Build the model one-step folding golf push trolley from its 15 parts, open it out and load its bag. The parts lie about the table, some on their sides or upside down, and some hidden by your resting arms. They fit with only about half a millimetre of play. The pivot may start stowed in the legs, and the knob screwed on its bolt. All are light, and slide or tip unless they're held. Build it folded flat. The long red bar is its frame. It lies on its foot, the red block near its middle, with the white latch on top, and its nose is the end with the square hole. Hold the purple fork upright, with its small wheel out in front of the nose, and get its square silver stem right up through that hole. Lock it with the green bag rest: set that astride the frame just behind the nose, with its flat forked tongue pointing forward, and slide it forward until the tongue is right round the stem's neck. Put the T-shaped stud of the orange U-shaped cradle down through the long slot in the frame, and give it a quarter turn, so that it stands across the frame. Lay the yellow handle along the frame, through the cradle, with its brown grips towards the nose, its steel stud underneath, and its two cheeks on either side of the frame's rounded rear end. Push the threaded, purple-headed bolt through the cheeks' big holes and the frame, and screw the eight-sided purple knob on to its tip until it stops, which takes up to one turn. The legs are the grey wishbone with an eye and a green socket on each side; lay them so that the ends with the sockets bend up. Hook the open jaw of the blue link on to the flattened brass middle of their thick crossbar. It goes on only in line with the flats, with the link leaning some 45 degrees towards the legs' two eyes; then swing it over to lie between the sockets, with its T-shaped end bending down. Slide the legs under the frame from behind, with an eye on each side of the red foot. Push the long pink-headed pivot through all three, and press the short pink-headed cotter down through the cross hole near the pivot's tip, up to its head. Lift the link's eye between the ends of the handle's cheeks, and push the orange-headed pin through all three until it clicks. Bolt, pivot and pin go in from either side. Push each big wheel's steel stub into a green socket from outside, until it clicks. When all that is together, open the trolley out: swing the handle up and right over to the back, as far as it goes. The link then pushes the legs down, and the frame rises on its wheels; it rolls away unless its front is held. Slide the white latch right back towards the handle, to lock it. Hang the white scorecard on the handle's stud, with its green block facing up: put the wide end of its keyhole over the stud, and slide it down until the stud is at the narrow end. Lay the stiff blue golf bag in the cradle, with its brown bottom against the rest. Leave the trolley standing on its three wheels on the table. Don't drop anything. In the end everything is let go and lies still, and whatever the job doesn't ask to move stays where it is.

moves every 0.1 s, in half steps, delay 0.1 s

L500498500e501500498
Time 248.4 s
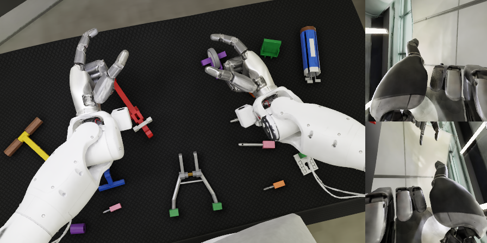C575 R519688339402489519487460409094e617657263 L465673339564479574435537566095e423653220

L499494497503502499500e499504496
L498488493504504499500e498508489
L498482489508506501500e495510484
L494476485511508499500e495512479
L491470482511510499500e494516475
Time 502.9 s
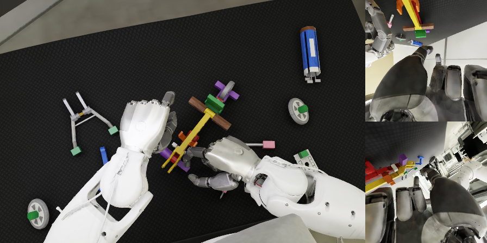C575 R511710281429569489526512404016e628675232 L496689310533578554486448584016e424668203

R602546554497532478500e523500440
R606544547498532476500e521496444
R605540538497528478500e520492448
R602536529498524480500e518490453
R594530522498522480500e516488459
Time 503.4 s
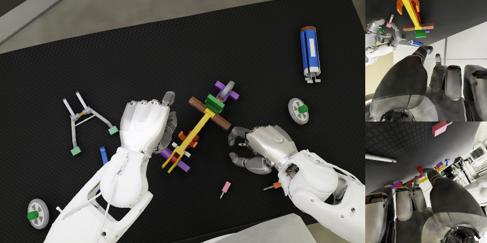C575 R539720293443582506500507400016e633674217 L496689310533578554486448584016e424668203

R581524515498518480500e513490469
R568520513499514485500e510490476
R550514509499510489500e508492482
R528508503498506493500e504496489
R511502499e501498496
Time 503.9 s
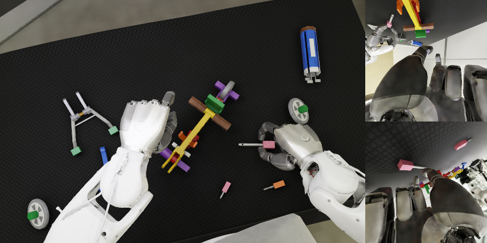C575 R554725296455589511489507401016e636672211 L496689310533578554486448584016e424668203

hold
hold
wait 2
R495510502
R489520502
R489518502
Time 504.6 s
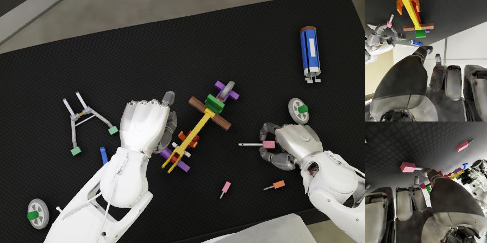C575 R553727297456589511488506401016e635673210 L496689310533578554486448584016e424668203

R490516503e479522488
R492516504e475524485
R491516501
R490514503
R495508502
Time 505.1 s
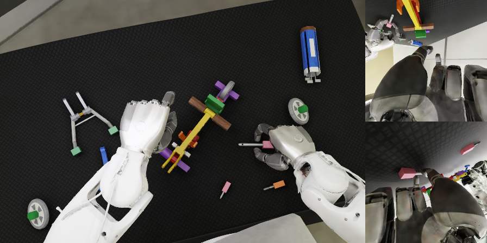C575 R551731297456589511488506401016e631677209 L496689310533578554486448584016e424668203

hold
hold
R500500500500500500483
R500500500500500500483
hold
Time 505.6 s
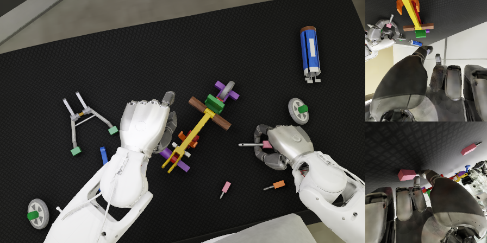C575 R551732297455589511488507401004e630678209 L496689310533578554486448584016e424668203

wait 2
R500488500
R500476500
R500478500
R500478500e495504490
R500474500e494506487
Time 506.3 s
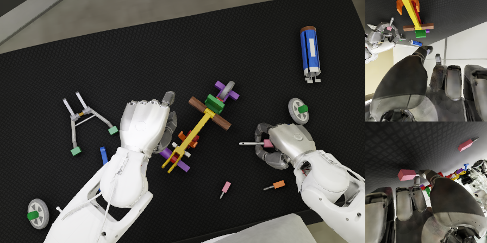C575 R551727298456589511488507401004e631677209 L496689310533578554486448584016e424668203

R498476499
R500488500
hold
hold
hold
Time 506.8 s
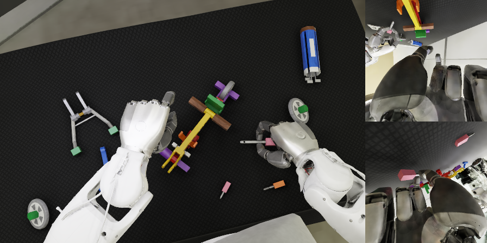C575 R551724298455589511488507401004e630677208 L496689310533578554486448584016e423666202

L490502499497502503500e494494498
L463512496490508516500e483480494
L427520492483514530500e468460489
L392522482474518538500e457444483
L366514466464518538500e455434476
L356500450459514534500e457430470
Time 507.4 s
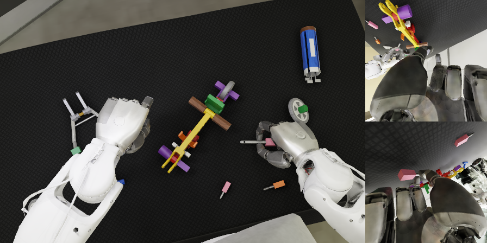C575 R551724297455589511488507401004e630677208 L474694305516594531511467594016e416656199

L360486439459508528500e463430466
L379476435459504520500e471438467
L408472443468502512500e480452472
L447478463482500504500e489470482
L480490485493500502500e496488492
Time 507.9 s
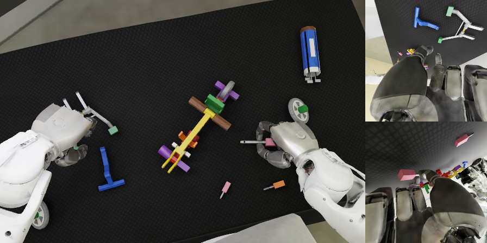C575 R551724297455589511488507401004e630677208 L446689290501600500518500598016e409643192

L496498499
hold
hold
hold
R488492498501498504498e499500502
R458472494495494520498e498502512
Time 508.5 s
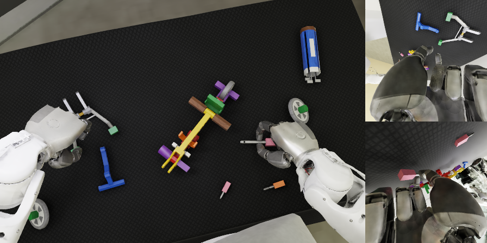C575 R550723297454588511489506401004e630678209 L446689290500600500518500598016e409642191

R427450490490490535498e496504524
R418436487488488540498e494504530
R429436486490488537498e495502526
R455456491494492523498e498502518
R482482496497498508498e499500508
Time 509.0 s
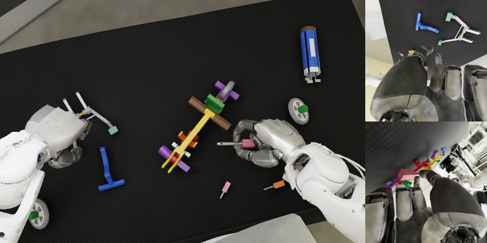C575 R533709294429571498498494400004e629678214 L446689290500600500518500598016e409642191

R496496499
hold
hold
hold
R492498497501498504498e499500504
R473490493495494515498e494504511
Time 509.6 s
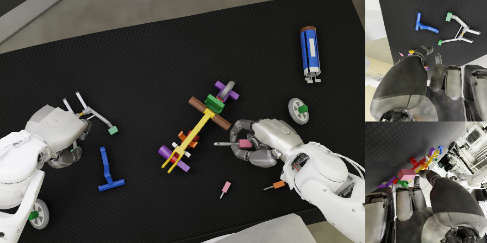C575 R531708293428569497499494400004e629679216 L446689290500600500518500598016e409642191

R449478489490492530498e488508521
R432466487486490542498e484510528
R426456487484488547498e481510536
R429448492482492551498e479508542
R438446502482494551499e477506541
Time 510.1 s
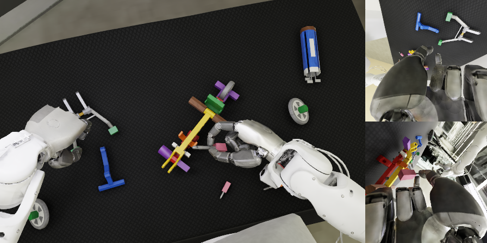C575 R514699290408535482512482402004e625680223 L446689290500600500518500598016e409642191

R449448508484498545499e477506541
R459454514486502540499e481502538
R473464518488502534499e482500534
R481474517492502525499e487500525
R490486511495502513499e491500514
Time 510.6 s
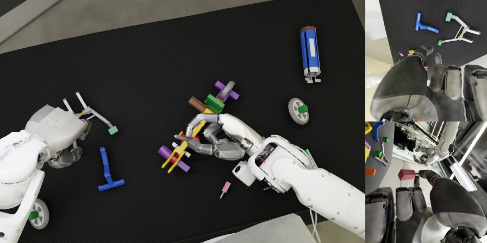C575 R505688293402498480520475405004e621681231 L446689290500600500518500598016e409642191

R497496503e496500505
hold
hold
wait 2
L515504499500500494500e502506501
L558518499500504477500e506522502
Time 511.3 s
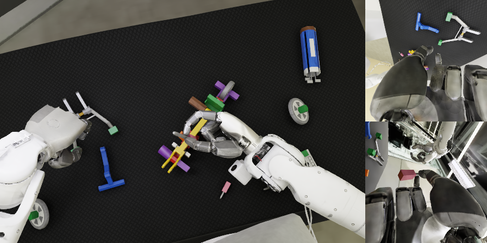C575 R504688294402496480520475405004e620681233 L447689290502600499518500598016e410644191

L609530495501508454500e513542505
L646530489501504435500e522560499
L663522482498498419500e532576492
L658506483496488408500e543586481
L634492487492474402500e550586466
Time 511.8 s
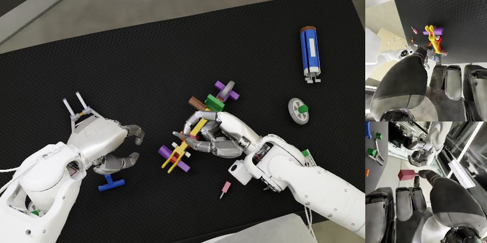C575 R504688294402496480520475405004e620681233 L485694287563578501513488598016e416659189

L593486494486460404500e556582454
L551490501479452413500e560572442
L516502503476450422500e561560441
L492516504475452437500e554544442
L482524502480462455500e541528455
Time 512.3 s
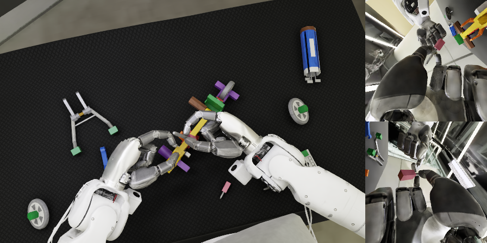C575 R504688294402496480520475405004e620681233 L496693288594514530468513594016e430676177

L485518499488478475500e524516472
L494506498494492492500e510506489
hold
hold
hold
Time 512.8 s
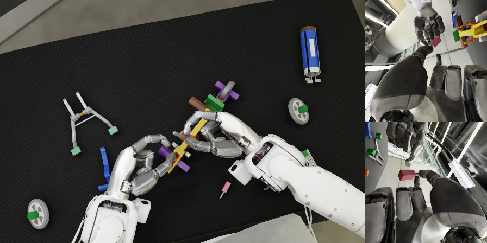C575 R504688294402496480520475405004e620681233 L495695287592506539461522589016e435679173

hold
L511502506e507506504
L533504516e519518517
L537502517e521518520
L518498508e509508510
L504498501
hold
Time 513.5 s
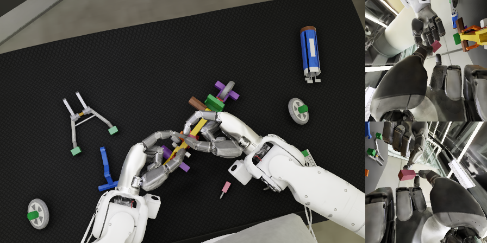C575 R504688294402496480520475405004e620681233 L500696290592506539461522589016e438682175

hold
hold
L505502504500500500513
L511502506502500501513
L511500506502502501506
L509500505
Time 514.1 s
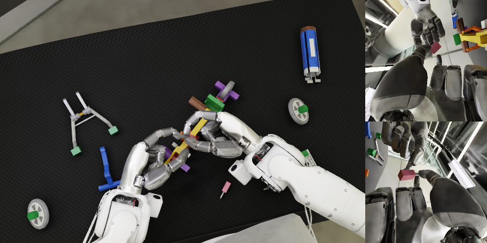C575 R504688294402496480520475405004e620681233 L502696291592506538461521590028e438683176

L509500505502502501500
L507500504
L506500502
L508500503
L508500503
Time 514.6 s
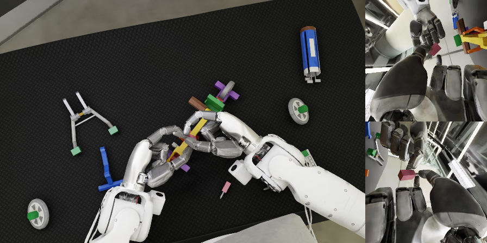C575 R504688294402496480520475405004e620681233 L504696292592506538462520590028e439683178

L505500504
L505500504
L506500502
L506500502
L506500502
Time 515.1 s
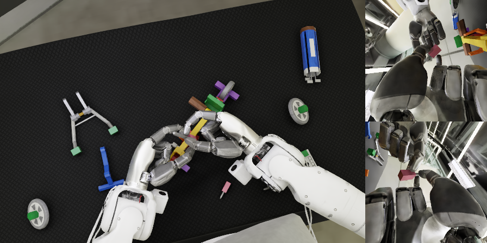C575 R504688294402496480520475405004e620681233 L505696292592506538462520590028e440684178

L506500502
L507500504
L507500504
L504500501
hold
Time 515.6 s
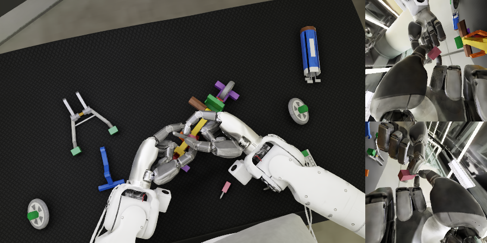C575 R504688294402496480520475405004e620681233 L507696293592506538462520590028e441685179

hold
L500500500502500501471
L500500500502500501471
L500500500500500500487
L500500500500500500487
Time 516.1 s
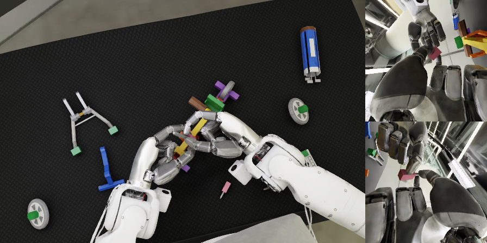C575 R504688294402496480520475405003e620681233 L507696293592506538462520590015e441685179

L500500500500500500487
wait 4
R500500500500500500514
R500500500500500500513
R500500500498500499507
hold
hold
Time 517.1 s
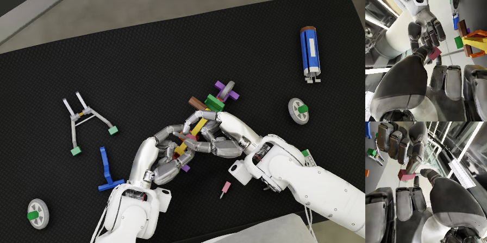C575 R504688294402496480520475405012e620681233 L507696293592506538462520590015e441685179

hold
R506500502
R511500504
R512500502
R510500501
R510500501
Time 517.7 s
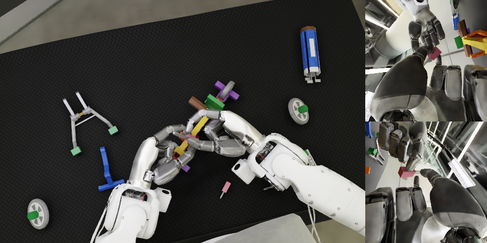C575 R507688295402496480520474405012e621680233 L507696293592506538462520590015e441685179

R508500501
R506502500
R506502500
R506500500
R506500502
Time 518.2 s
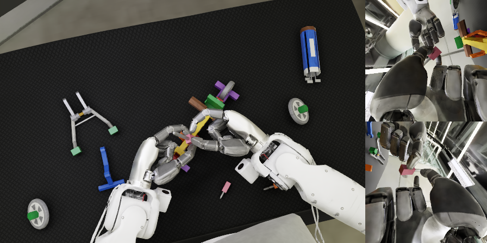C575 R509688295402496480520474405012e623679232 L507696293592506538462520590015e441685179

R506500502
R508502501
R508502501
R506500502
R506500502
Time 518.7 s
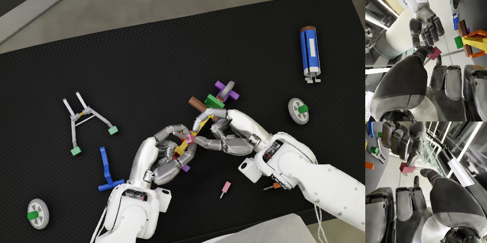C575 R510688295402496480520474405012e624679232 L507696293592506538462520590015e441685179

R506500500
R506500500
R506500500
hold
hold
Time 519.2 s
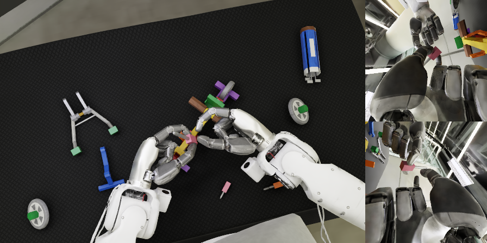C575 R512688295402496480520474405012e625678232 L507696293592506538462520590015e440684181

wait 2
L499504508499504510490e492496510
L492512525496512535490e472484537
L468520544494514561490e452468560
L436520558493510576490e445456568
L417514558494502572490e450454559
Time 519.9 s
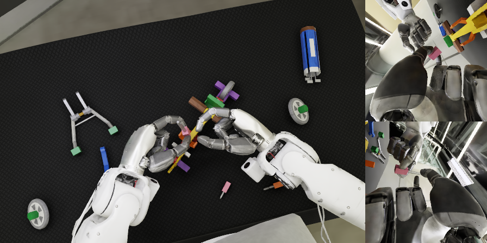C575 R512688295402496480520474405012e625678232 L500701301585545528464509593015e434680188

L433504542496496547490e468466538
L471500517500498519490e487486514
L495500502
hold
hold
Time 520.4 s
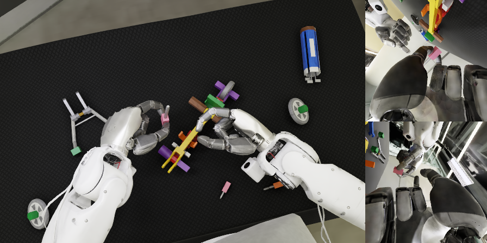C575 R512688295402496480520474405012e625678232 L491701307573562529462502592015e429674197

hold
L501508503499502504490e502500507
L509528510495506515490e504498525
L516554520492512529490e508496549
L513572530489518545490e514490570
L502578537488522559490e517480586
L479574548489522570490e520468596
